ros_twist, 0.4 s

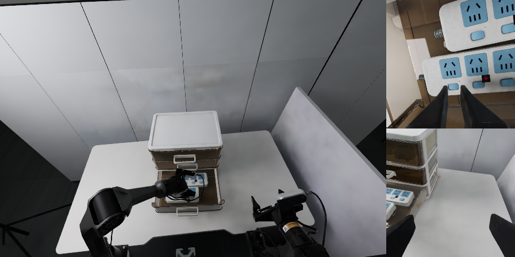R 108 -304 267, 88 5 -46, 11 -99 9, 100. L 230 42 81, 24 12 -96, -22 -96 -18, 16. Camera -118 -29 920, 67 -4 -74, -9 -100 -3

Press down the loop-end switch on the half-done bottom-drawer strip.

right_twist: {linear: {x: 0.000, y: 0.000, z: 0.000}, angular: {x: 0.00, y: 0.00, z: 0.00}}
right_gripper: {position: 0.100}
left_twist: {linear: {x: -0.009, y: -0.110, z: -0.028}, angular: {x: 0.00, y: -0.01, z: 0.08}}
left_gripper: {position: 0.015}
